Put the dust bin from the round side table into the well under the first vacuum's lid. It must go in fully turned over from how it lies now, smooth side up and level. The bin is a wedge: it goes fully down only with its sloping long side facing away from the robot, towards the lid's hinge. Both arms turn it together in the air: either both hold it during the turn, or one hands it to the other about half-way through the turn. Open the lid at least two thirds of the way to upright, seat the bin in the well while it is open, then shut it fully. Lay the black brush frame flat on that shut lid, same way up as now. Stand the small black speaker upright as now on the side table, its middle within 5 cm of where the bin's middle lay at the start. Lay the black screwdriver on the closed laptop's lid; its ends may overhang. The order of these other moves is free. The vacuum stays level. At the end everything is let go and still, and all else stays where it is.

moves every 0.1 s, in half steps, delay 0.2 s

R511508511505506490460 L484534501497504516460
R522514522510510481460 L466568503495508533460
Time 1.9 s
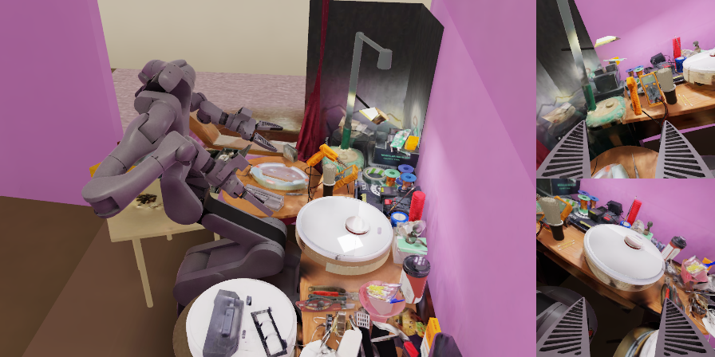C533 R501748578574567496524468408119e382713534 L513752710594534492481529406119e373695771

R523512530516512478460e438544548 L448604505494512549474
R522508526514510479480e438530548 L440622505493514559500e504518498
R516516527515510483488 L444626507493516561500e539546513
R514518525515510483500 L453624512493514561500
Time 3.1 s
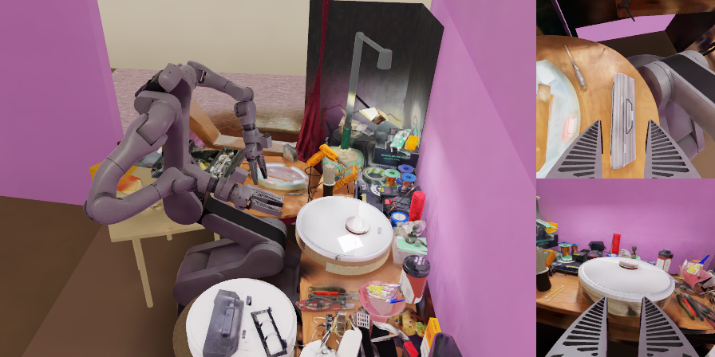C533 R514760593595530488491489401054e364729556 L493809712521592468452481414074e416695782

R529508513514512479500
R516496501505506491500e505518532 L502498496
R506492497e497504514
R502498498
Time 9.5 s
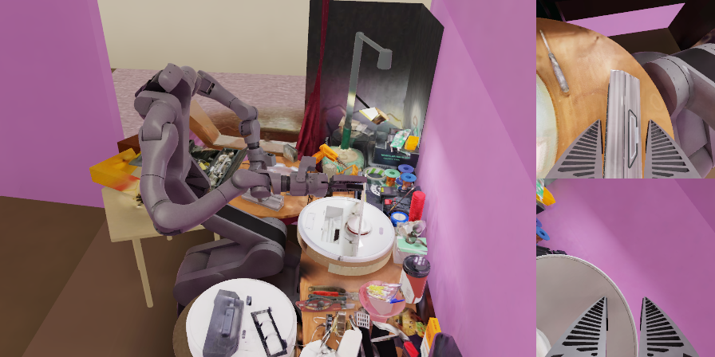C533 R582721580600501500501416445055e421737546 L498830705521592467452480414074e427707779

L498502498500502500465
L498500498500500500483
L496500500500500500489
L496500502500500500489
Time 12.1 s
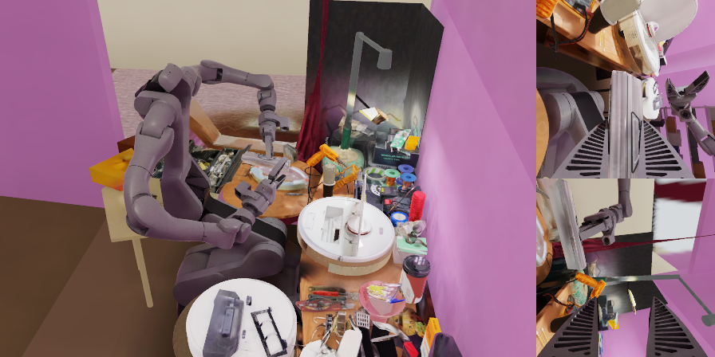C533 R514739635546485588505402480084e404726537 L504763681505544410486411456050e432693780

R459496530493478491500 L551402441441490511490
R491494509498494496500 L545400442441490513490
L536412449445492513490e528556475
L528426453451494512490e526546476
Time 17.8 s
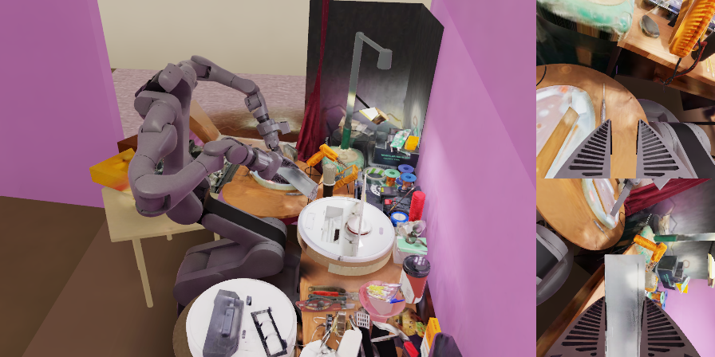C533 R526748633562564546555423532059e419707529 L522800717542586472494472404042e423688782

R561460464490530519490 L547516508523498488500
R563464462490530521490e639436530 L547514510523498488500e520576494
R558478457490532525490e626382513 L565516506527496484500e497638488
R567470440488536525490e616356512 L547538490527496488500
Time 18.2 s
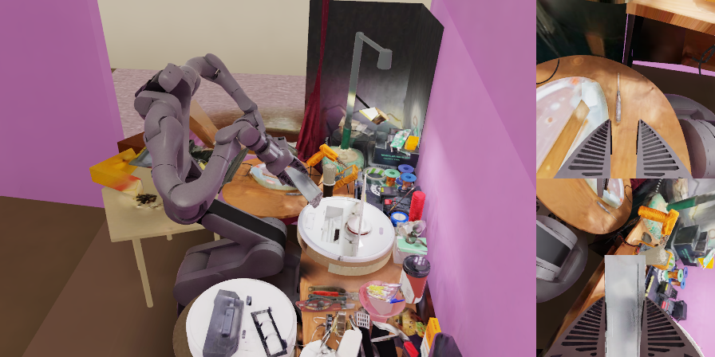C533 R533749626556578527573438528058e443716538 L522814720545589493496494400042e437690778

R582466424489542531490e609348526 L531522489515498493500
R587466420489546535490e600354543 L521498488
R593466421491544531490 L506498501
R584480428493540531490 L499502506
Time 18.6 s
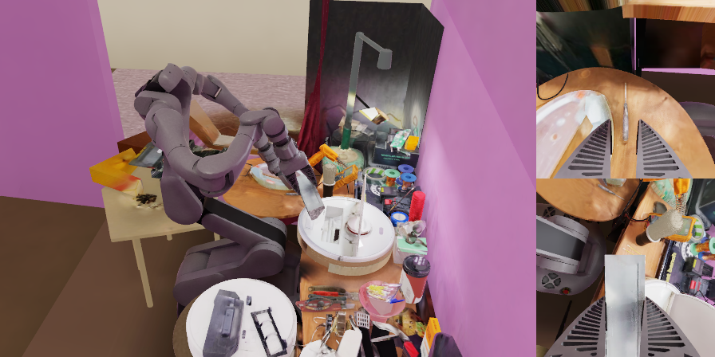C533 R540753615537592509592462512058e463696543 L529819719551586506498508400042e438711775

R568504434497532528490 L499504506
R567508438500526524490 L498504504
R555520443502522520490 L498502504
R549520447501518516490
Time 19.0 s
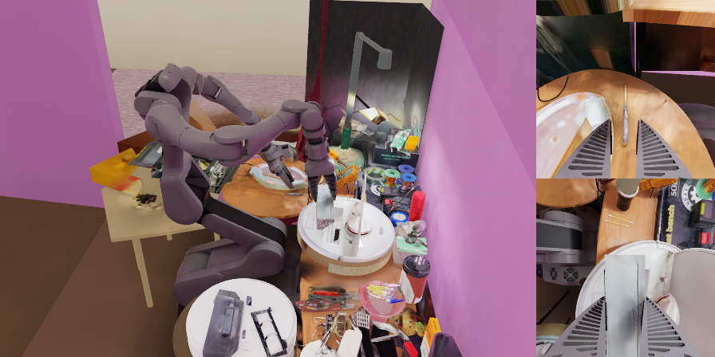C533 R555754599516599498598484488058e475679553 L530819719551586506498508400042e438711775

R526512474501510510490
R512496495
R501496506
R496500502
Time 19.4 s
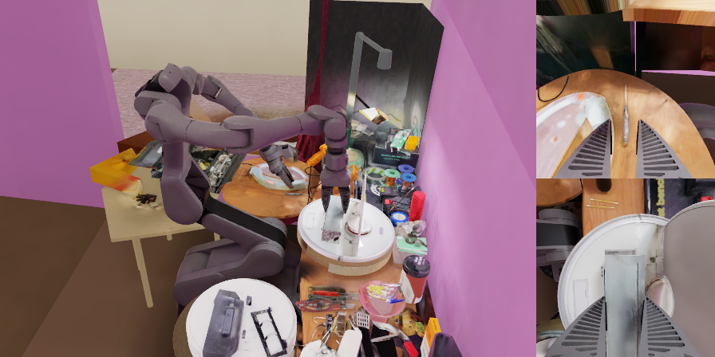C533 R562757590506600497597493478058e480675560 L530819720551586506498509400042e438711775

R496500502
R496500502
hold
hold
hold
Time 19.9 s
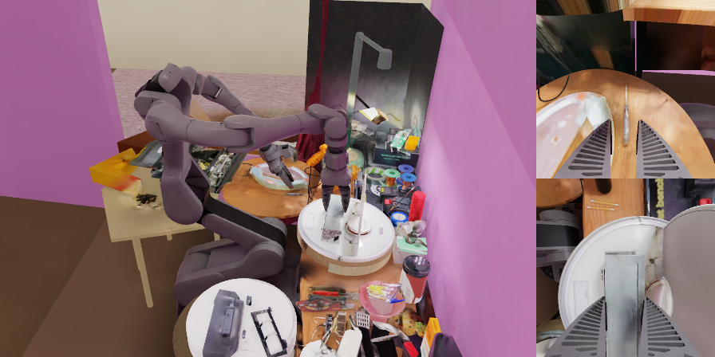C533 R562757590506600497597494478058e480675560 L530819720551586506498509400042e438711775

hold
R499514508
R500528518502500500490
R497540516
R497540510e500498500
R496534504e498488498
R504520502
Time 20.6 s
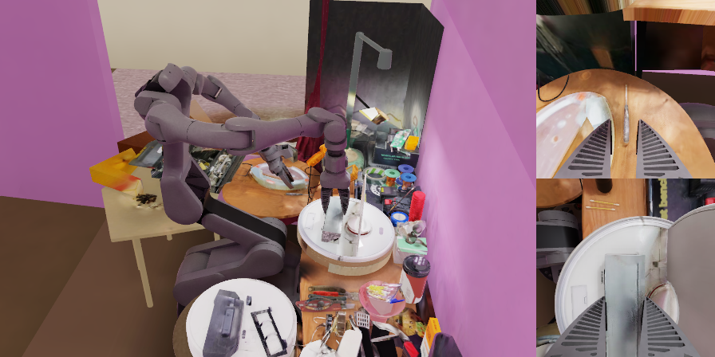C533 R562763592506600498597494478058e481677561 L530819720551586506498509400042e438711775

R504512504
R502514502
R498512502500498500519e500488500
R498508502500498500519e500486500
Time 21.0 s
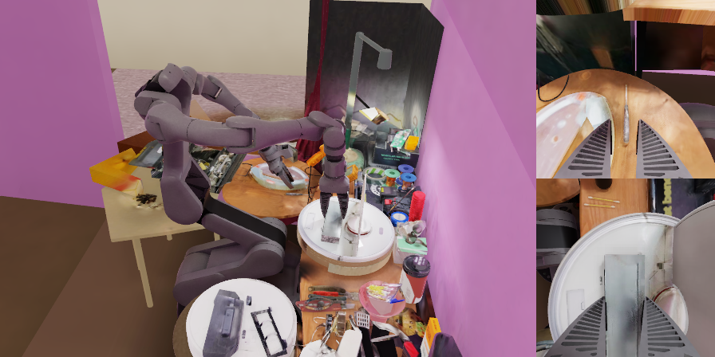C533 R562766592506600498597494478058e480676561 L530819720551586506498509400042e438711775

R508492501500500498515
R504496502
hold
hold
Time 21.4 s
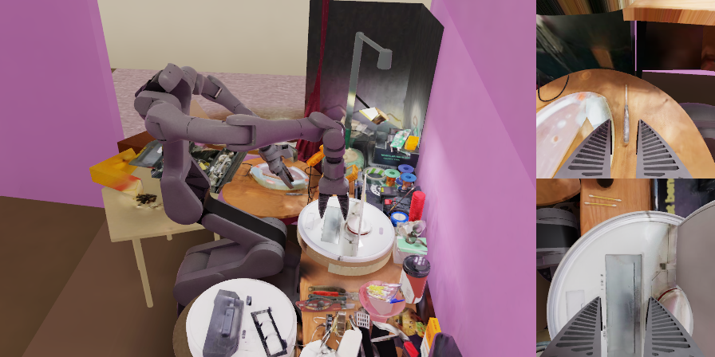C533 R561768592506600498597494478074e480674560 L530819720551586506498509400042e438711775

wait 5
R500464500499496490500
R498428500498494482500
R510386497499490466484
R522366494498486452484
R535362487497484440492
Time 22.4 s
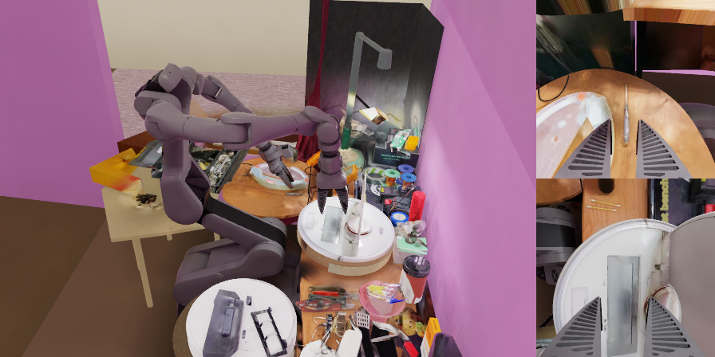C533 R561759593515599497597485482070e476670555 L530819720551586506498509400042e438711775

R543370484496482434500
R547380484496482434500
R547386484496482436500
R557436489498486452500
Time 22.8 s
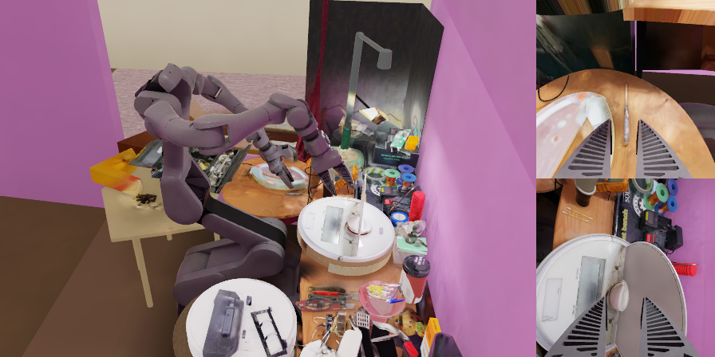C533 R568736592549587499587451493057e463665541 L530819720551586506498509400042e438711775

R562490496499490470500
R549540504499494488500
R535560505500498496500
R487554513501500492500
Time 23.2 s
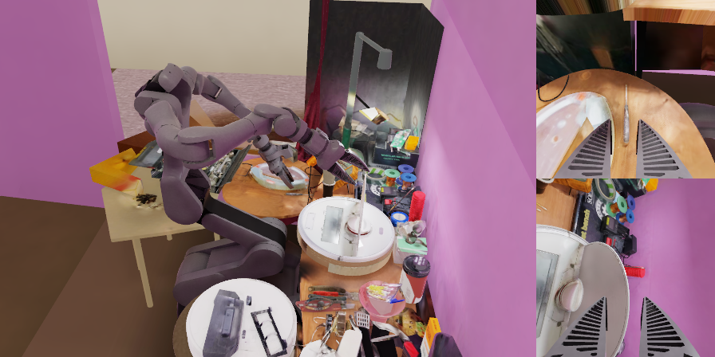C533 R582721590577563504563423502057e453671533 L530819720551586506498509400042e438711775

R441542517501500488500
R417536512503502484500
R416532508504504480500
R426530503511506471500
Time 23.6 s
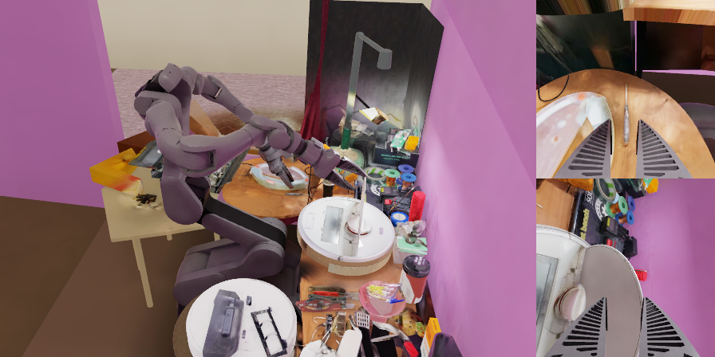C533 R579728593583556504556417501057e450678532 L530819720551586506498509400042e438711775

R440526501519506464500
R446530497521506464500
R447532497521506464500
R444534501523504464500
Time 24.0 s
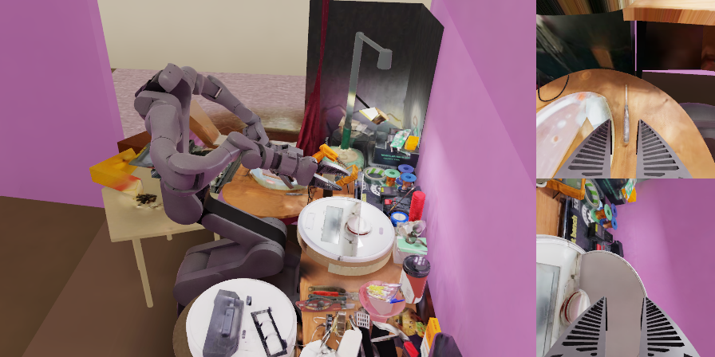C533 R567728594594533505533406491057e437690528 L530819720551586506498509400042e438711775

R440542503525504466500
R432566506520502480500
R423590515518500494500
R431594516510500505500e465544507
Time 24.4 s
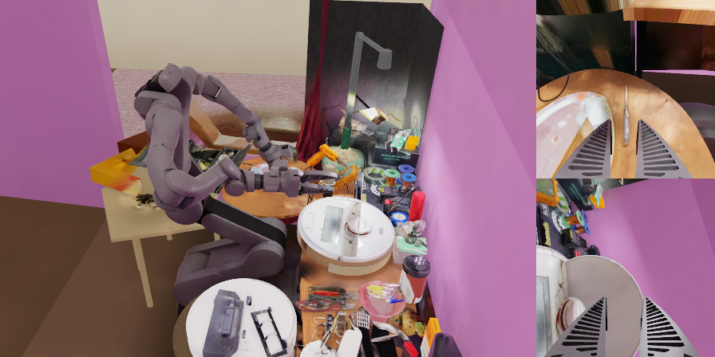C533 R557730593600504504505403476057e427701528 L530819720551586506498509400042e438711775

R443594515503500512500e468540507
R445604513498500518500
R451590512495498516500
R453558512497498510500
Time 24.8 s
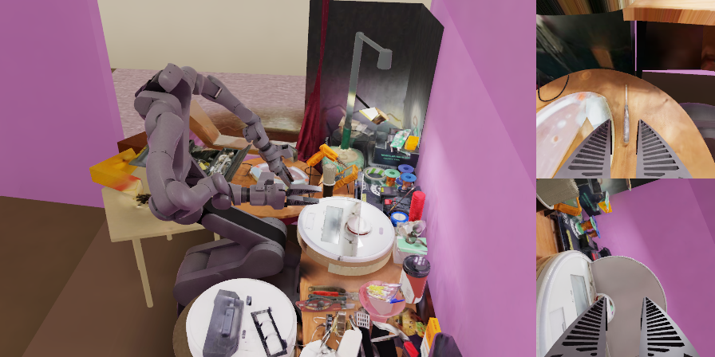C533 R546747596600506504507405471057e422708529 L530819720551586506498509400042e438711775

R449538511499500508500
R445518513e462518503
R443512515e454518502
R453526508
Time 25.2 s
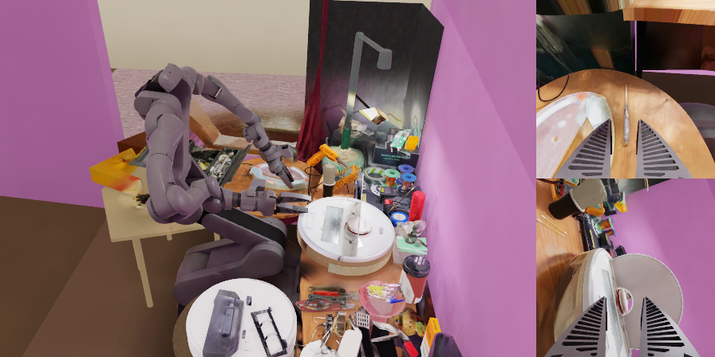C533 R538755598599512504512405473057e419711529 L530819720551586506498509400042e438711775

R478518502
R496500500
hold
hold
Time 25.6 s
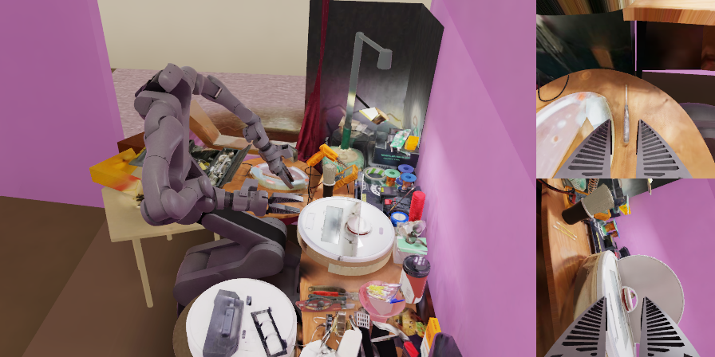C533 R531758599599514504515405473057e414713530 L530819720551586506498509400042e438711775

hold
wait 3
R526476496497498512509
R553454489492496525509
R577424481489496531506
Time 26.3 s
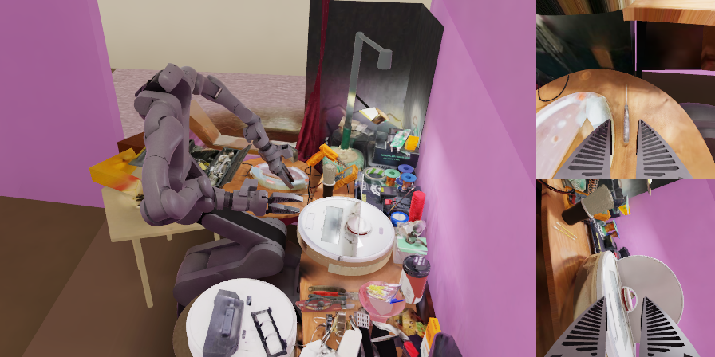C533 R531758599599514504515405472057e414713530 L530819720551586506498509400042e438711775

R582416477489496533500
R582410479491496529500
R578414479490498527500
R575422481490498527500
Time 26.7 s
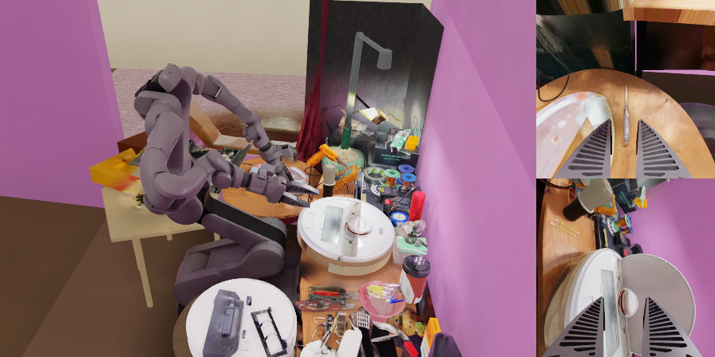C533 R544748597591540507541411479065e423701527 L530819720551586506498509400042e438711775

R571424486492498527500
R575420485492498525500
R579416487492496527500e589444526
R587424490493494531500
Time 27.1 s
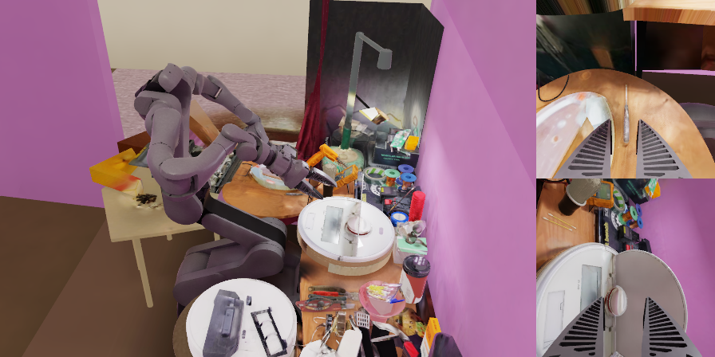C533 R557737593580560505560421485065e439691528 L530819720551586506498509400042e438711775

R596428491491494533500
R594460496494496521500
R587494502497496510500
R564538502499498506500
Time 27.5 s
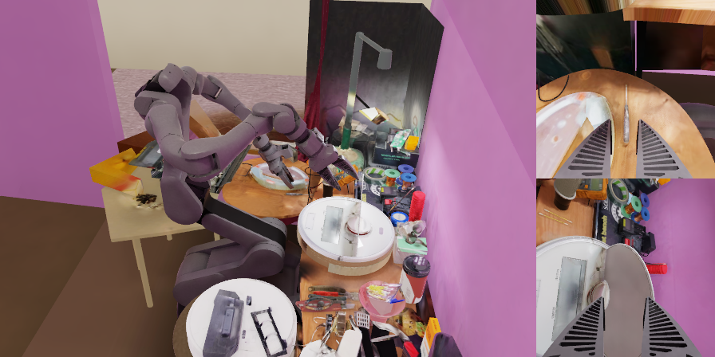C533 R574726590565576503576436491065e457680535 L530819720551586506498509400042e438711775

R556548503
R528540503
R506522501
R498508500
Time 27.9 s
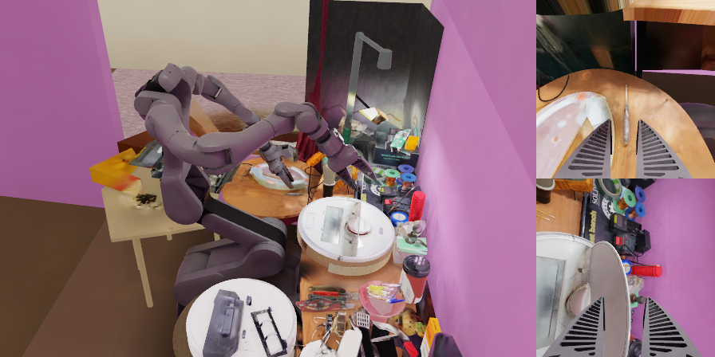C533 R587729590563578504578438492065e465679541 L530819720551586506498509400042e438711775

R500506498
R500506498
R498506498
R498506498
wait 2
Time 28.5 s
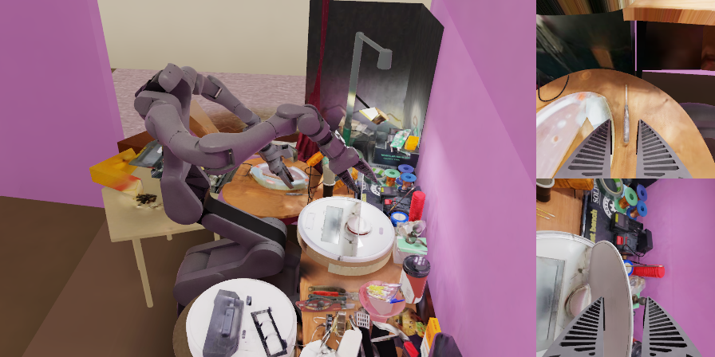C533 R587731590562578503578438492065e465680542 L530819720551586506498509400042e438711775

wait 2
R472500506499498488500
R445498511498496476500
R425506511501500466493
R424508509504504457493
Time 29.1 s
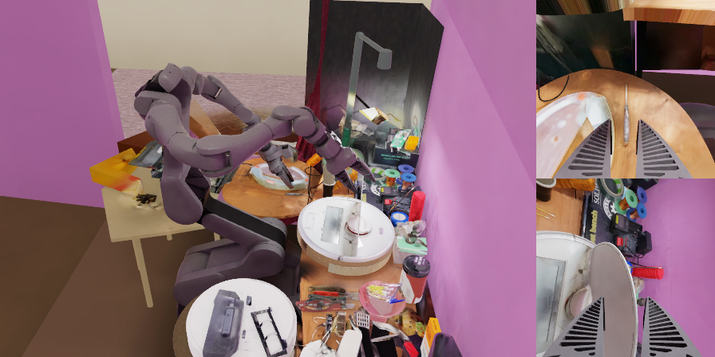C533 R584731592567575504575434494065e462682539 L530819720551586506498509400042e438711775

R424524507506506457500
R430534506509508461500
R440542505511508467500
R448544507513506469500
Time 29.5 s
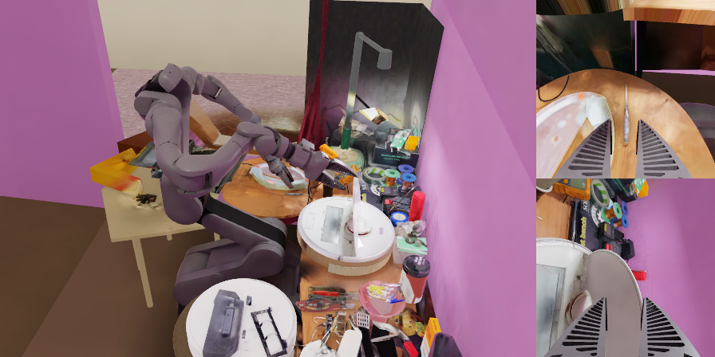C533 R572729595587549504549413491057e445694531 L530819720551586506498509400042e438711775

R450548506515504469500
R449550511515504467500
R435566514517504470500
R425580517518502472500
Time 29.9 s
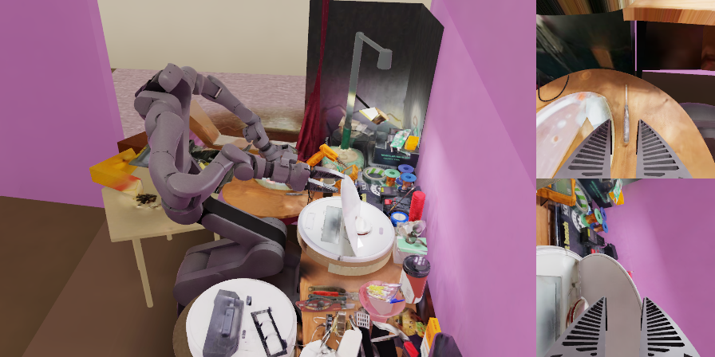C533 R563732597597522504523404481057e432707530 L530819720551586506498509400042e438711775

R427592511511500489500
R432594500506500503500e440528505
R439574493501500510500e444512499
R433578490497500514500
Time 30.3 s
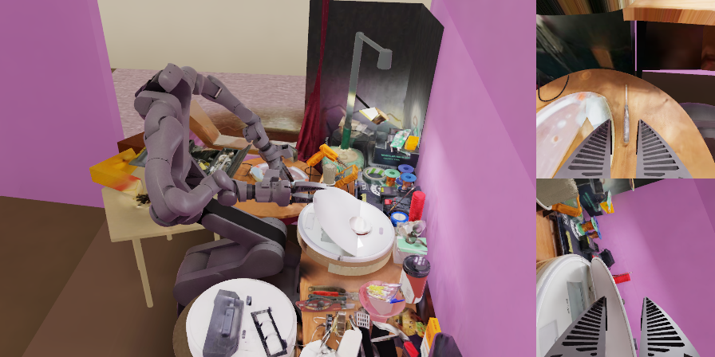C533 R552744599600506504507404472057e421716532 L530819720551586506498509400042e438711775

R439552495497500512500
R446526501499500506500
R448510505
R448508505
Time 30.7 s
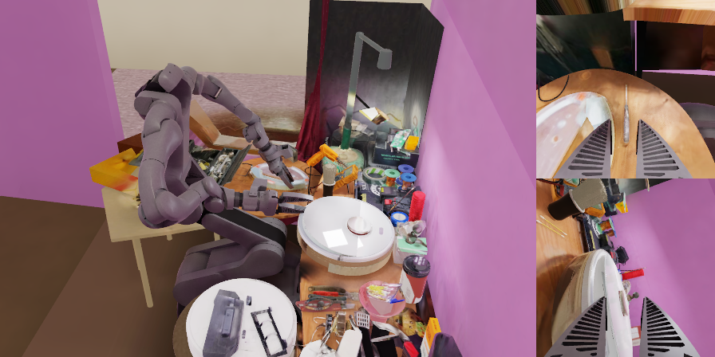C533 R539756598599513505514405472058e412717531 L530819720551586506498509400042e438711775

R468504503e474506502
R488504499e482508504
R492512499
R498506500
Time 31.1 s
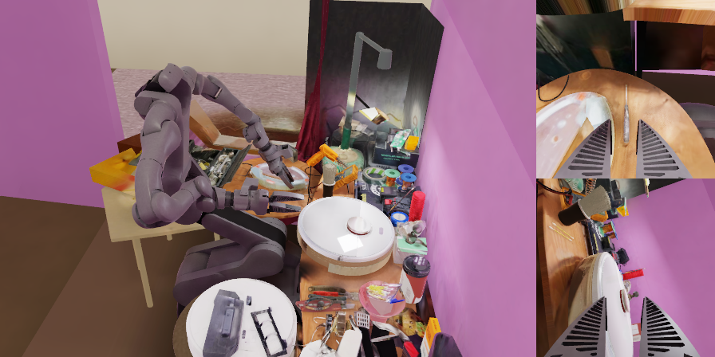C533 R531757599599513505514405473058e407716531 L530819720551586506498509400042e438711775

R504498498
R504496498
hold
hold
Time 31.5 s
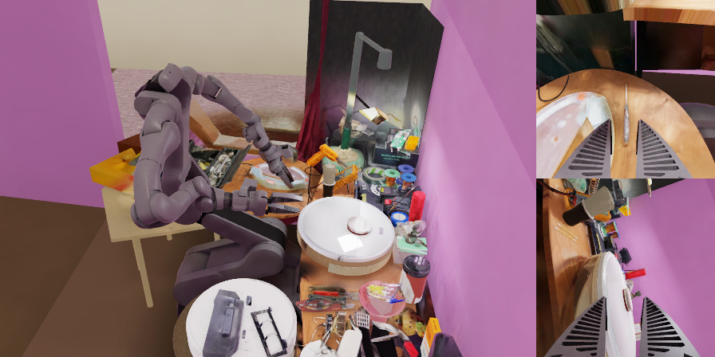C533 R531758599599514505515405473058e406717531 L530819720551586506498509400042e438711775

hold
hold
L530518499498500500481
L560536501498500500481
L564542498500500500492
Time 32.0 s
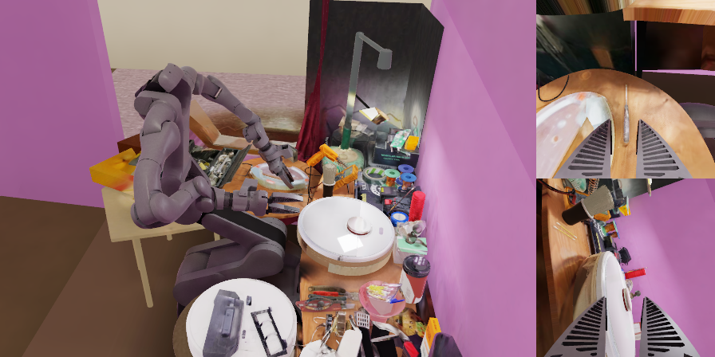C533 R531758599599514505514405473058e406717531 L530820720551586506498509400036e438712775

L552542493
L529534491
L513526493
L504520496
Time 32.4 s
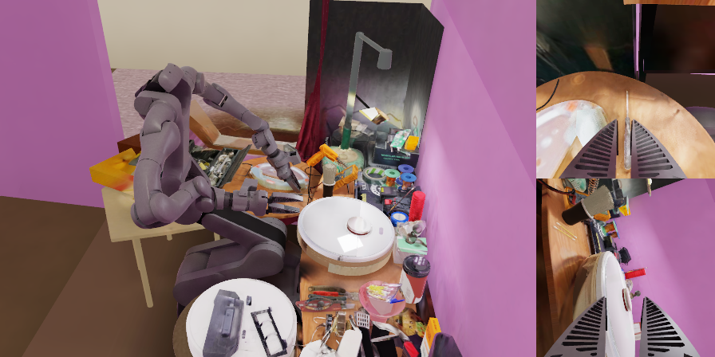C533 R531758599599514505514405473058e406717531 L539829721550586507497509400021e443719770

L504514496
L506504495498498498479
L506500495498498498479
L506498497498500498493
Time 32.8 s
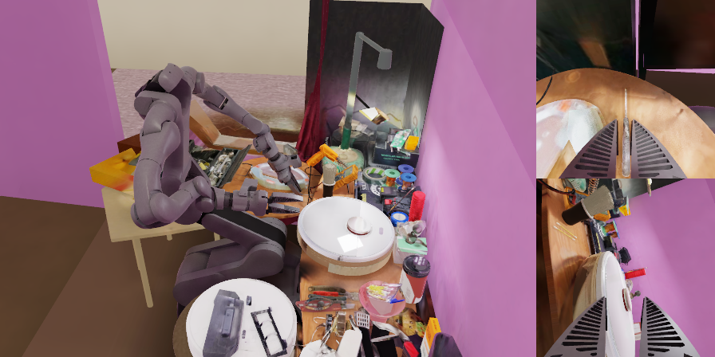C533 R531758599599514505514405473058e406717531 L540833720550586507497509400015e443721769

L504498498500500498493
L504498500500500498493
hold
L502500496
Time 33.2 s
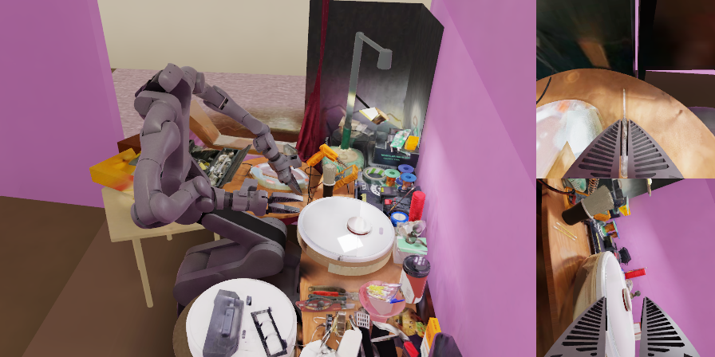C533 R531758599599514505514405473058e406717531 L540833720550586506497509400008e443721769

hold
hold
hold
hold
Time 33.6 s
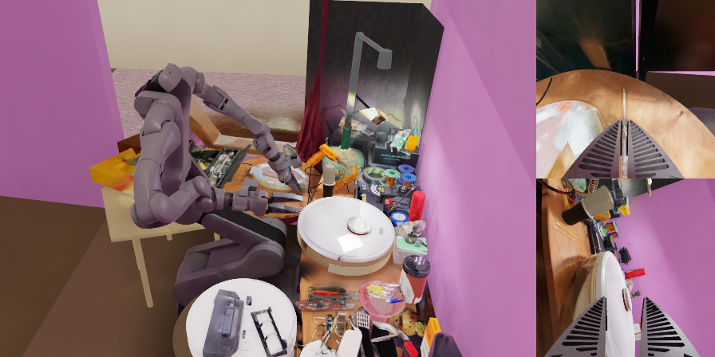C533 R531758599599514505514405473058e406718532 L540833720551586506498509400008e443720769

R492502483510512495500 L490468499
R483502465521524490500 L478436498
R472512456529532489500 L461404493502508500493
R464522457533534491500 L446394485504516502493
R439544425546546496500e349596612 L436384476504524502493
R425558402558552499500 L431380468506528499493
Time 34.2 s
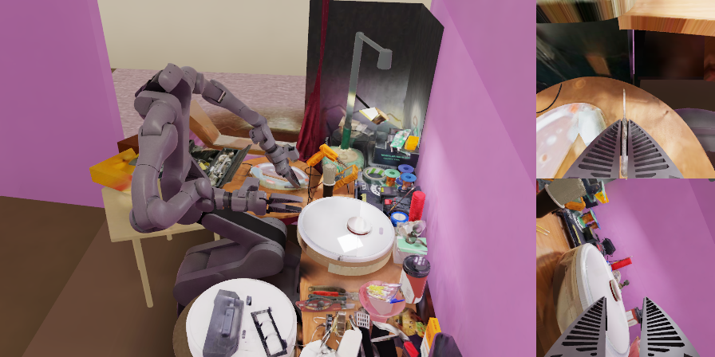C533 R531753591599503489499409459058e400726538 L536818718552585504495508400008e441712773

R424562388559544507521 L441386449508530499493e485426517
R431552382555534509521e387484556 L456394432506532501493e498466504
R442538391545518514512e394452524 L478422430504528502493
R445546401540508520500 L503438442504522498493
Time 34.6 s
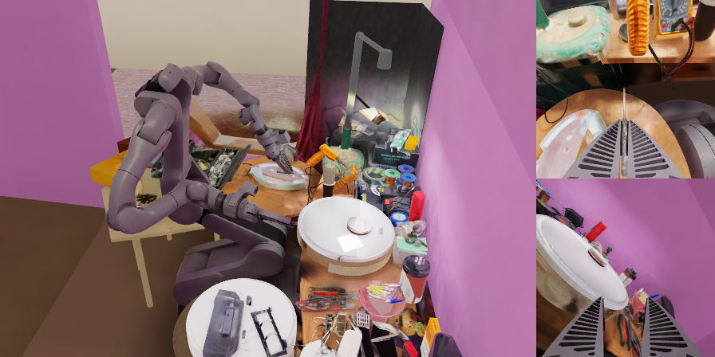C533 R520758569592510461479429433071e376737555 L526794708553585497477510403008e439694779

R450542410534500521500 L533436463503512492493
R454540416530494521500 L540440470501508492493
R456540414528486526500 L538448473501508492493
R457542405527482530500 L536454473501508492493
